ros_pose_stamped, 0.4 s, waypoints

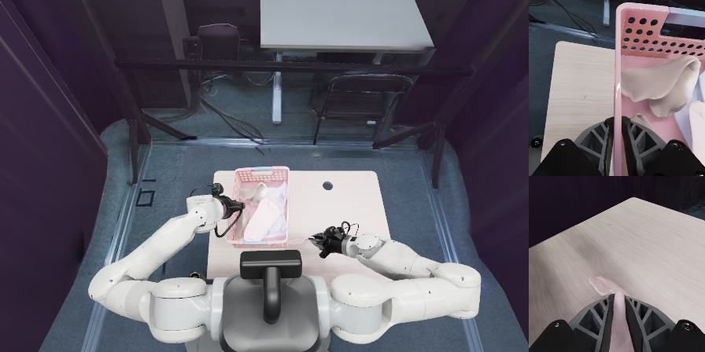R 320 -199 134, 39 67 -63, 80 -59 -13, 9. L 389 111 300, 50 -31 -81, -6 -94 33, 6. Camera -119 32 1367, 51 -3 -86, -1 -100 3
right_pose: {position: {x: 0.3202, y: -0.1987, z: 0.1341}, orientation: {x: -0.818, y: -0.380, z: -0.354, w: 0.247}}
right_gripper: {position: 0.0090}
left_pose: {position: {x: 0.3895, y: 0.1110, z: 0.3003}, orientation: {x: 0.950, y: 0.015, z: 0.262, w: 0.168}}
left_gripper: {position: 0.0058}

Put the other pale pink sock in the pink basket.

right_pose: {position: {x: 0.3201, y: -0.2065, z: 0.1384}, orientation: {x: -0.833, y: -0.350, z: -0.354, w: 0.241}}
right_gripper: {position: 0.0000}
left_pose: {position: {x: 0.3853, y: 0.1048, z: 0.2744}, orientation: {x: 0.951, y: 0.012, z: 0.263, w: 0.160}}
left_gripper: {position: 0.0000}
